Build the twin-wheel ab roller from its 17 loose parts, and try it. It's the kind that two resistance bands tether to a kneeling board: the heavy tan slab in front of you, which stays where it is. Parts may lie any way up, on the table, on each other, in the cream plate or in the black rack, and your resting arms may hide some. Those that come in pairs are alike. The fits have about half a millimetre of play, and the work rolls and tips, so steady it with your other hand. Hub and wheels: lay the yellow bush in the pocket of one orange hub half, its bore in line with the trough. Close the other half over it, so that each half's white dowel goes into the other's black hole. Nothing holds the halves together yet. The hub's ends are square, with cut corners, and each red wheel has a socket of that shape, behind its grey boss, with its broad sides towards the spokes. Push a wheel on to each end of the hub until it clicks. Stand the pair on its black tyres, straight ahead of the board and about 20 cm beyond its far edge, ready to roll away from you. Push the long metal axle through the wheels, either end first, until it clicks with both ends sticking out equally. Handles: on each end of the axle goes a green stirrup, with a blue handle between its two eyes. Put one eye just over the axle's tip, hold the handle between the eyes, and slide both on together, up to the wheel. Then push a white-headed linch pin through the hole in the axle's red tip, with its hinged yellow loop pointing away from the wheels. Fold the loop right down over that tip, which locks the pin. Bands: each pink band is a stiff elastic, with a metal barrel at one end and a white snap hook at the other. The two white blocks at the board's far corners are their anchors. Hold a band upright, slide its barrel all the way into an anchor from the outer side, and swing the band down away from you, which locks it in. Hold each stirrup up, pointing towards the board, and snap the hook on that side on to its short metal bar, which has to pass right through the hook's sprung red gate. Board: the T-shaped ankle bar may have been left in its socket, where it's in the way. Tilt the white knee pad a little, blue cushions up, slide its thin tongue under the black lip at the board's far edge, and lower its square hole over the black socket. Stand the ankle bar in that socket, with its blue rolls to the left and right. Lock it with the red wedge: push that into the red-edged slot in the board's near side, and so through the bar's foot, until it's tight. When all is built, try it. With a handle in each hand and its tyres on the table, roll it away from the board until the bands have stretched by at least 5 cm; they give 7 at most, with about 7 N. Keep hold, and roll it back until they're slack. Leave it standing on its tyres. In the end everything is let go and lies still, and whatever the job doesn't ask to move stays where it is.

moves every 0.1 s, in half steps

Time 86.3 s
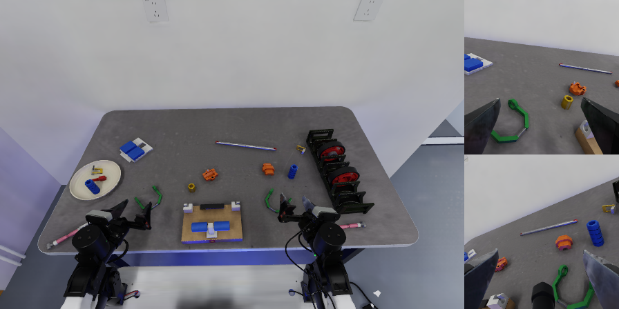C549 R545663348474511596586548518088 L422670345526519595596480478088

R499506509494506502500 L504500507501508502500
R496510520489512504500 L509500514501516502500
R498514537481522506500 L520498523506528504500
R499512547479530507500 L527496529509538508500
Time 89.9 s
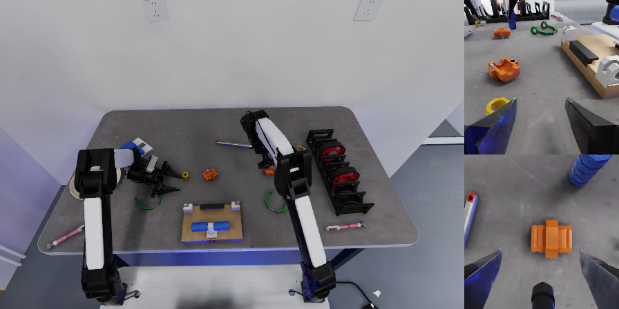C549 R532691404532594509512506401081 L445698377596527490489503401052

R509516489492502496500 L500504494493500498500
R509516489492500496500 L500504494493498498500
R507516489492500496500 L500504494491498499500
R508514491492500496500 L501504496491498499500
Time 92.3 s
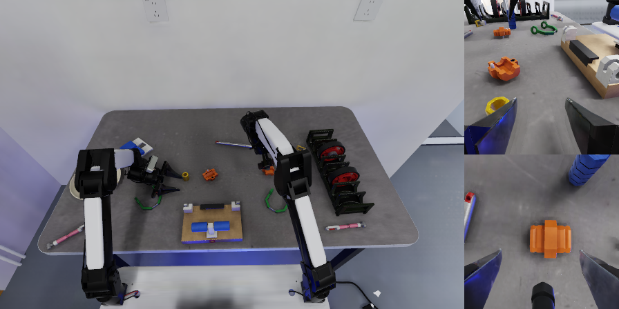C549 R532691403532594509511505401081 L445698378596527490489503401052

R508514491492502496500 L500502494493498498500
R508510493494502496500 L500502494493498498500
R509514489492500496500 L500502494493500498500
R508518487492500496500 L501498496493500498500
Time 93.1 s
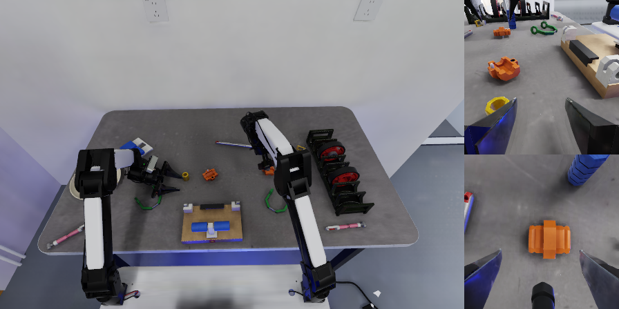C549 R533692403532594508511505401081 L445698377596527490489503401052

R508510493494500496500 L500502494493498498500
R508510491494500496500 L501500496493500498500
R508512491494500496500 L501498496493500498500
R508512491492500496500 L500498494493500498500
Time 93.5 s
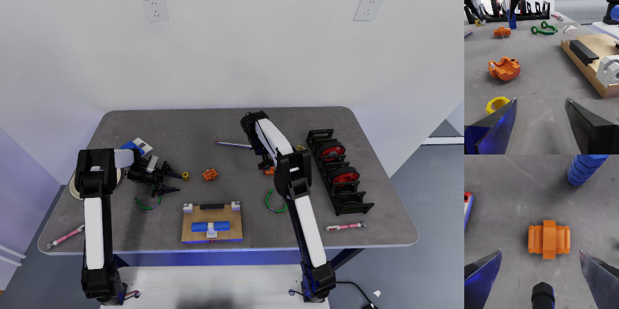C549 R532692403532594508511505401081 L445698378596527490489503401052

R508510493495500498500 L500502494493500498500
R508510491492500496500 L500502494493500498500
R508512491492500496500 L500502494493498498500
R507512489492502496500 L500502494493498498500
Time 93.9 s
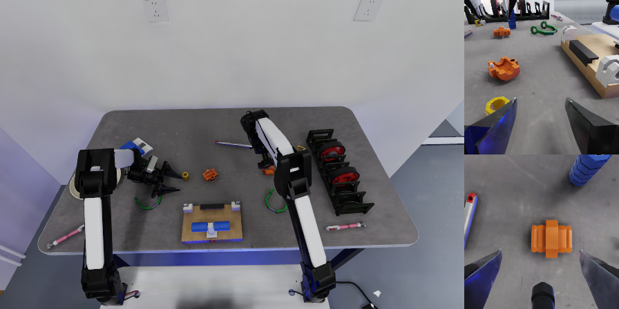C549 R532691404532594509511506401081 L445698377596527490489503401052

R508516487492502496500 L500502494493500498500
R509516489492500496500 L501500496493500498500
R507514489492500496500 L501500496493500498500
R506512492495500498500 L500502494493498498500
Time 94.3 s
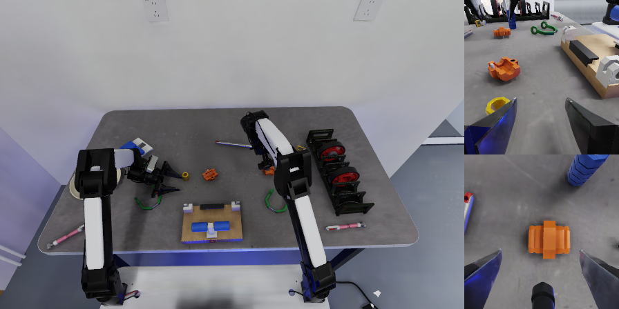C549 R533692403532594508511505401081 L445698378596527490489503401052

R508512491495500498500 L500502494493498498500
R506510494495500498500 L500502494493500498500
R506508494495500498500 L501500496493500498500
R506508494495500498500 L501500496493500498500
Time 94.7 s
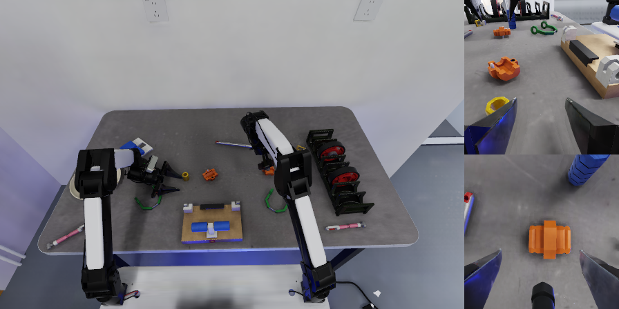C549 R533692403532594509511505401081 L445698378596527490489503401052

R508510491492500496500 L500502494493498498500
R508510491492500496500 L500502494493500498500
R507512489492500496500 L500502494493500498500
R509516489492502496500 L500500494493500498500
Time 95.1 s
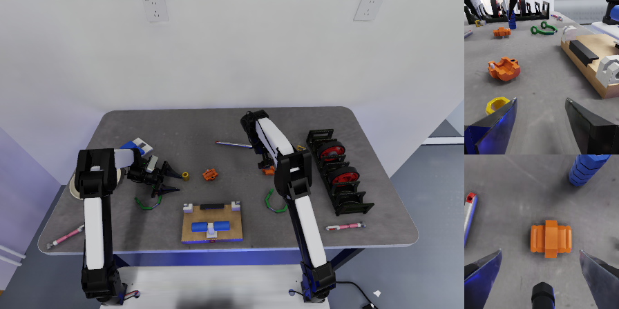C549 R532691404532594509511506401081 L445698378596527490489503401052

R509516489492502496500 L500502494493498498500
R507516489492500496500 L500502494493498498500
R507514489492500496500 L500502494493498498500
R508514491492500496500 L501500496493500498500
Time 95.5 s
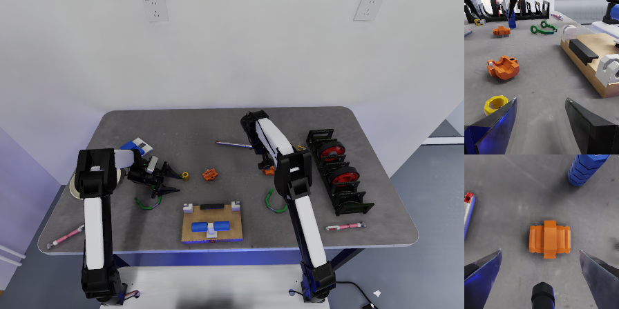C549 R533691403532594509511506401081 L445699377596527490489503401052

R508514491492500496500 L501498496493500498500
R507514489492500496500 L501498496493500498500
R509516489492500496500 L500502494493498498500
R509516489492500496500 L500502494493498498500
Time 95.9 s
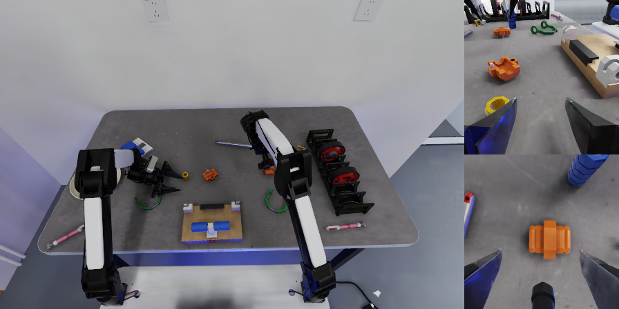C549 R533691403532594509511505401081 L445698377596527490489503401052

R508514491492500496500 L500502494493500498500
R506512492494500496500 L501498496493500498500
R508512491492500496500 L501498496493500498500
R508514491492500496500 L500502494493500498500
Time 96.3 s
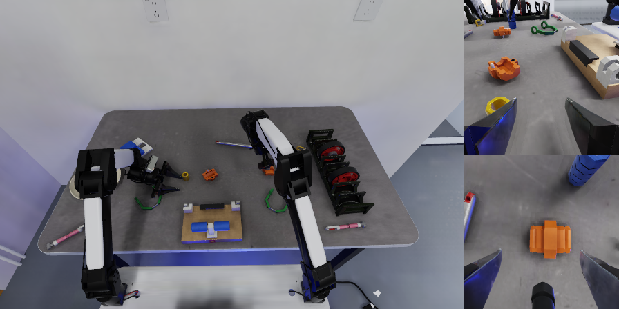C549 R532691403532594509511506401081 L445698378596527490489503401052

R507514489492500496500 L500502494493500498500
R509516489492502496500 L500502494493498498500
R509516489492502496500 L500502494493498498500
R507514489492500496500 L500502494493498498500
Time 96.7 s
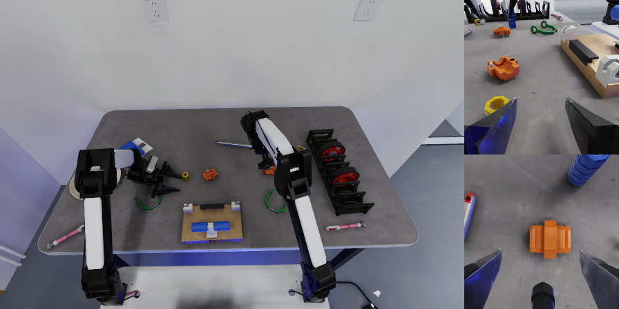C549 R533691403532594509511505401081 L445699377596527490489502401052

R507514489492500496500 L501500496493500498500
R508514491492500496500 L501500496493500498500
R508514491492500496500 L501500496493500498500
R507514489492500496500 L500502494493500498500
